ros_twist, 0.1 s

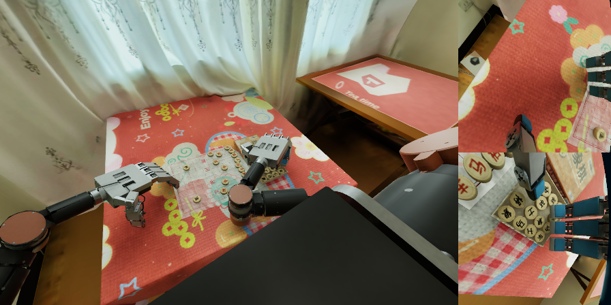R 479 -424 30, -9 -14 -99, 8 99 -15, 23, tips -99 -67 135, -93 -103 130, -68 -119 127, -41 -133 122. L 526 47 32, -3 24 -97, 78 -60 -17, 145, tips -104 36 147, -159 207 125, -127 221 126, -95 234 127. Base. Head -32 46. Camera 120 -32 613, 60 -36 -71, -52 -85 0

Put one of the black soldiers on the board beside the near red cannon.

right_twist: {linear: {x: 0.004, y: -0.020, z: -0.030}, angular: {x: -0.04, y: -0.07, z: -0.08}}
right_gripper: {position: 0.027}
right_thumb: {thumb_x: 0.000, thumb_y: 0.000, thumb_z: 0.000}
right_index: {index_x: 0.000, index_y: 0.000, index_z: 0.000}
right_middle: {middle_x: 0.000, middle_y: 0.000, middle_z: 0.000}
right_ring: {ring_x: 0.000, ring_y: 0.000, ring_z: 0.000}
left_twist: {linear: {x: 0.000, y: 0.000, z: 0.000}, angular: {x: 0.00, y: 0.00, z: 0.00}}
left_gripper: {position: 0.144}
left_thumb: {thumb_x: 0.000, thumb_y: 0.000, thumb_z: 0.000}
left_index: {index_x: 0.000, index_y: 0.000, index_z: 0.000}
left_middle: {middle_x: 0.000, middle_y: 0.000, middle_z: 0.000}
left_ring: {ring_x: 0.000, ring_y: 0.000, ring_z: 0.000}
cmd_vel: {linear: {x: 0.000, y: 0.000}, angular: {z: 0.00}}
head: {pan: 0.00, tilt: 0.00}
